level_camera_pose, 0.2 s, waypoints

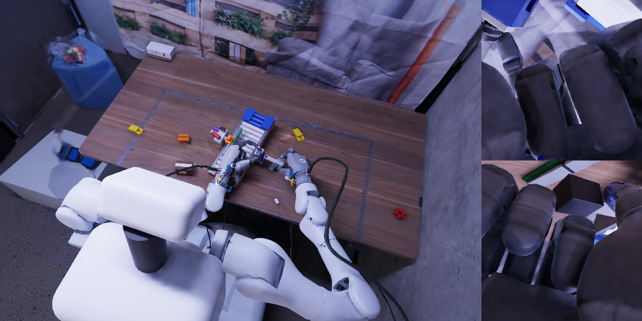R 160 1128 658, -33 87 35, -51 15 -85, 13, tips -45 -153 236, -44 -174 237, -19 -136 143, 4 -133 146, 21 -137 140. L 70 1097 707, 91 30 29, -26 -13 96, 13, tips -77 154 213, -77 177 215, -35 142 113, -14 142 110, 7 145 107. Camera 1221, 0 86 51, 100 0 0
R540782415467587535449515415013t500500500i500500500m500500500r500500500l500500500 L517774427591530529474487596013t500500500i500500500m500500500r500500500l500500500

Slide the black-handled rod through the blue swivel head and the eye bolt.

R540782415467588534449514415000 L517774427591530529474487596000
